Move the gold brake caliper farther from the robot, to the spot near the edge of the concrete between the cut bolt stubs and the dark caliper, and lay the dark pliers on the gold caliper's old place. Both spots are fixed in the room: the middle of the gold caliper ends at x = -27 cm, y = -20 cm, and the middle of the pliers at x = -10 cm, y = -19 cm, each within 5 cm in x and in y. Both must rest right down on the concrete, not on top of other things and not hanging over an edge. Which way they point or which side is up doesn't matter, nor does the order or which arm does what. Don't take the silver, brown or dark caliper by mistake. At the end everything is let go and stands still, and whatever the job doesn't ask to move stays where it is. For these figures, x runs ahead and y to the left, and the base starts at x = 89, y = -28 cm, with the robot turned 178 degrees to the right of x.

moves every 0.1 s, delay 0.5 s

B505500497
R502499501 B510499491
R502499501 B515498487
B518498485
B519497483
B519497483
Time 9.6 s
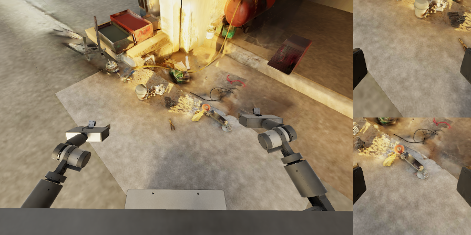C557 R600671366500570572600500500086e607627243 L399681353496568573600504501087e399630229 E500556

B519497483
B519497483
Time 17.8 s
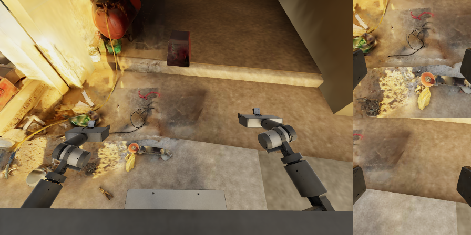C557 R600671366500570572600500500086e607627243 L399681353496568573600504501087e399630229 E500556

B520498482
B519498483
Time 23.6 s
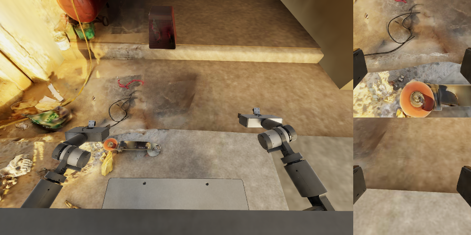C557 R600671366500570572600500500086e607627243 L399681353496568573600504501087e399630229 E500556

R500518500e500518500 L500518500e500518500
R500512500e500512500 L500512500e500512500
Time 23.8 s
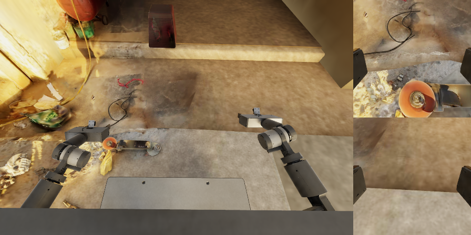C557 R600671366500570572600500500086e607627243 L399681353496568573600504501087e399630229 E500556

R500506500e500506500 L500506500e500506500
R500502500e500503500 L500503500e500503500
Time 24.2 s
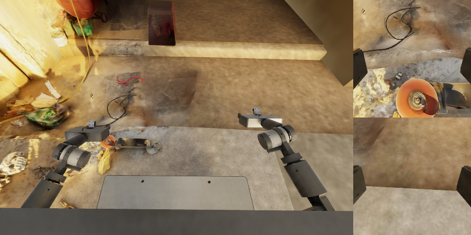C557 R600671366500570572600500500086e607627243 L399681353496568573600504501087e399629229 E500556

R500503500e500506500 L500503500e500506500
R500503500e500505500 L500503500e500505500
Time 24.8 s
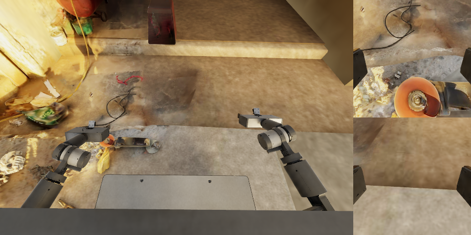C557 R600671366500570572600500500086e607627243 L399681353496568573600504502087e399629229 E500556

R500504500e501505500 L500503500e500505500
R500502500e500504500 L500503500e500504500
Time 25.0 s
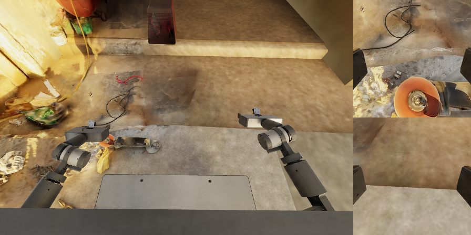C557 R600672366500570572600500500086e607627243 L399681353497568573600503502087e399630229 E500556

R500502500e500505500 L500503500e500505500
R500503500e500506500 L500503500e500506500
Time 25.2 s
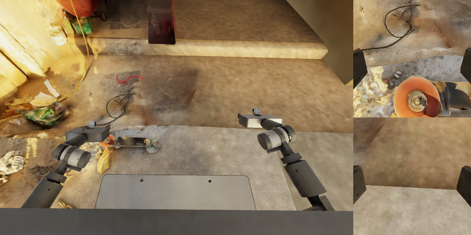C557 R600672366500570572600500500086e607627243 L399682353496568573600503502087e399630229 E500556

R500504500e500504500 L500503500e500504500
R500503500e500503500 L500502500e500503500
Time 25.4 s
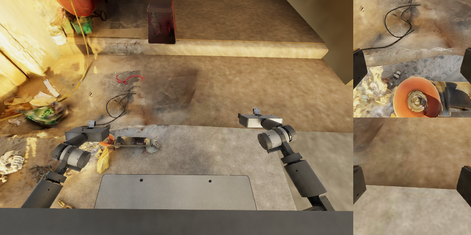C557 R600671366500570572600500500086e607627243 L399681353496568573600503502087e399630229 E500556

Re501503500 Le500503500
Re501503501 Le500503500
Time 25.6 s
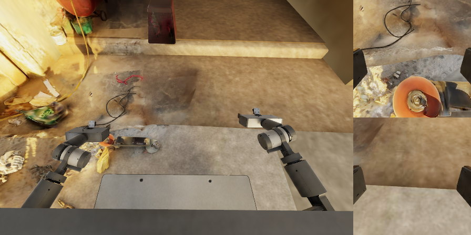C557 R600671366500570572600500500086e607627243 L399682353496568573600503502087e399630229 E500556

Re500503501 Le499503500
Re500503501 Le499503500
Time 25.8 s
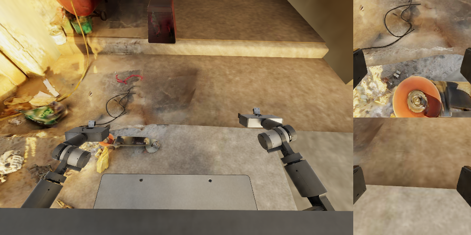C557 R600671366500570572600500500086e607627243 L399681353496568573600503502087e399630229 E500556

Re500503501 Le500503500
hold
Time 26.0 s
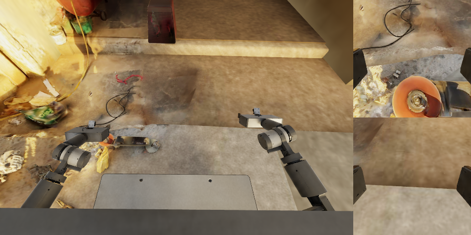C557 R600672366500570572600500500086e607627243 L399682353496568573600503502087e399630229 E500556

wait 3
L499504494498499500500
L499506488497499499500
L499512476494497499500
L498516466491496498500
L497522455488495497500
L496525448485494497500
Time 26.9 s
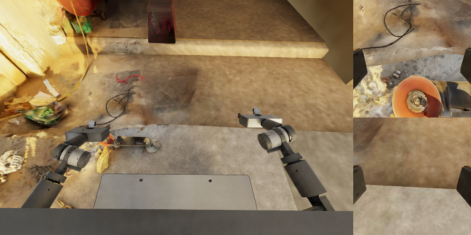C557 R600672366500570572600500500086e607627243 L399682353496569573600504502087e399630228 E500556

L496529447485494498500
L497530448487494498500
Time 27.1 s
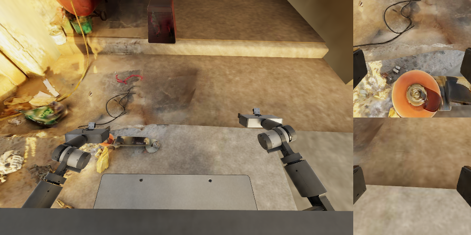C557 R600672366500570572600500500086e607627243 L398684348495571570600503504087e400630226 E500556

L498529456489495498500
L498527465491496498500
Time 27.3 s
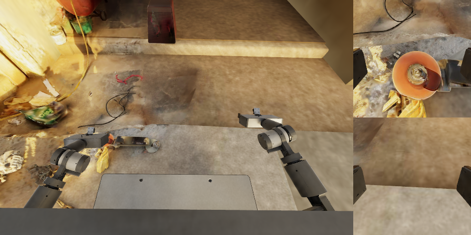C557 R600672366500570572600500500086e607627243 L398687342495576565600502506087e400630223 E500556

L499520477494497499500
L499512486496498499500
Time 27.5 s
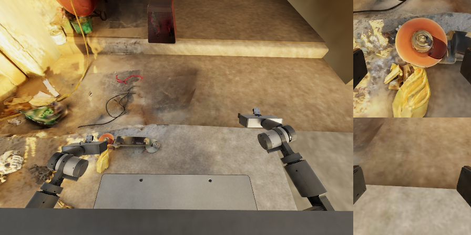C557 R600672366500570572600500500086e607627243 L397694328493584554599501511087e401629218 E500556

L499506493e493500498
Le494500499
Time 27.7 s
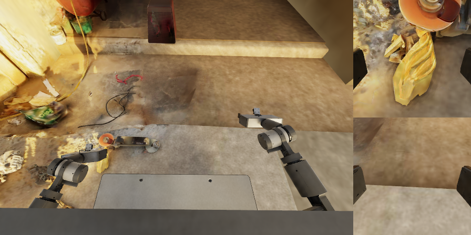C557 R600672366500570572600500500086e607627243 L396701318492588547599501515087e402629215 E500556

hold
hold
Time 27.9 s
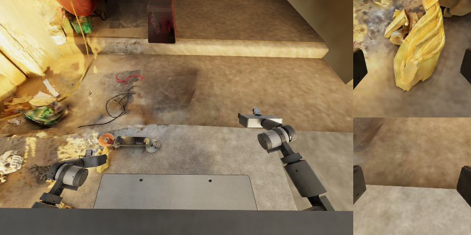C557 R600672366500570572600500500086e607627243 L396705313492590542598500517087e403628213 E500556

hold
L501505499497500500500
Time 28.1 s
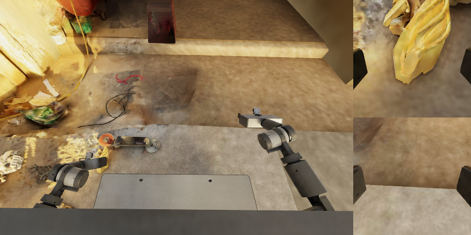C557 R600672366500570572600500500086e607627243 L396706312493591541598500518087e403628213 E500556

L501510497493500499500
L502519495487500497500
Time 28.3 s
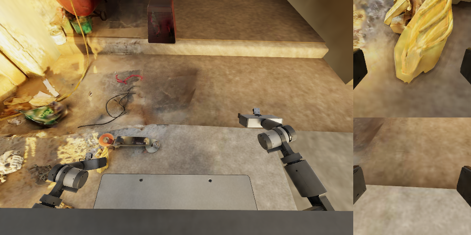C557 R600672366500570572600500500086e607627243 L396706312492591541598500518087e402628213 E500556

L503526493482500496500
L502525497487500497500
L501523499493500499500
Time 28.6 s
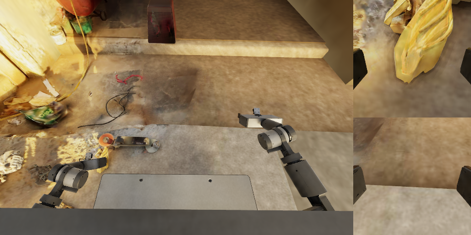C557 R600672366500570572600500500086e607627243 L396708310492592538598500519087e402629214 E500556

L500517504497500500500
L499510512
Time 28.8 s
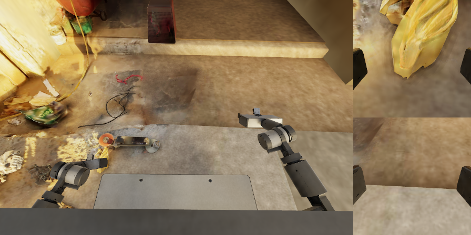C557 R600672366500570572600500500086e607627243 L397710309494594533598500519087e401629217 E500556

L498506513
L497505511
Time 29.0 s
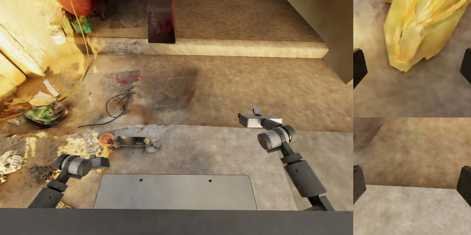C557 R600672366500570572600500500086e607627243 L397716308496598521598500519087e400630225 E500556

L499503507
L500500503
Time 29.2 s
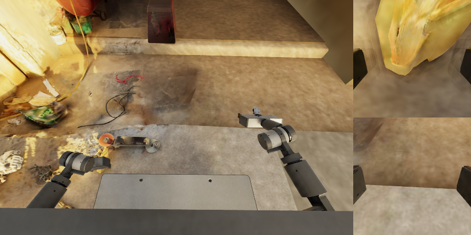C557 R600672366500570572600500500086e607627243 L397721307497599516598500518087e399630229 E500556

hold
hold
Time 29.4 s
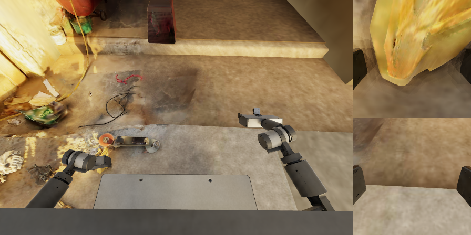C557 R600672366500570572600500500086e607627243 L397723310497599516598500518087e399630232 E500556

L500501500
L500502500
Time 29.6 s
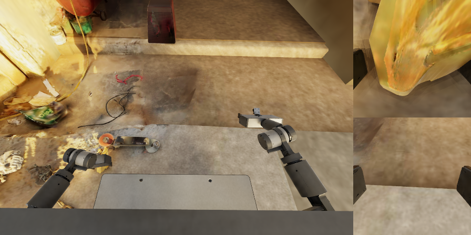C557 R600672366500570572600500500086e607627243 L396723312497599516598500518087e399629234 E500556

L500503500
L500503500
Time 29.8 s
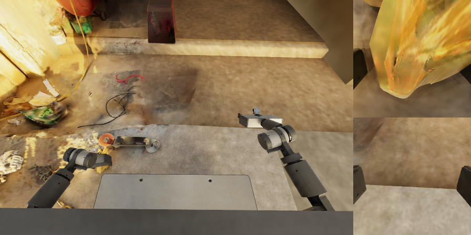C557 R600672366500570572600500500086e607627243 L396723312497599516598500518087e399629234 E500556

L500502500
L500502500
L500503500
L500503500
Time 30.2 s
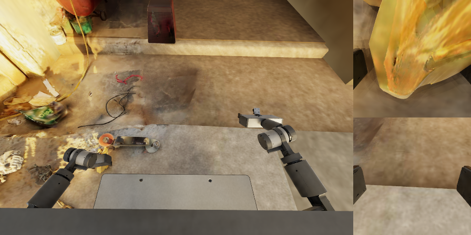C557 R600672366500570572600500500086e607627243 L396724312497599516598500518087e399629234 E500556

L500500500
L500500500
